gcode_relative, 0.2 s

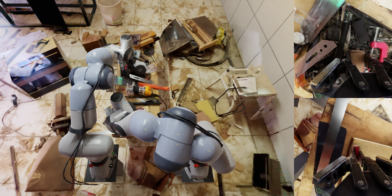R 242 170 37, -1 -1 -100, 90 43 -1, 13. L 704 156 35, 0 1 -100, 84 55 0, 36. Camera -164 11 1118, 48 0 -88, 0 -100 0

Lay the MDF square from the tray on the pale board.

T1 G91 G1 X0.4 Y0.1 Z-0.4 A0.0 B0.0 C0.0 S0.0
T2 G91 G1 X0.5 Y0.0 Z0.4 A0.0 B0.0 C0.0 S0.0
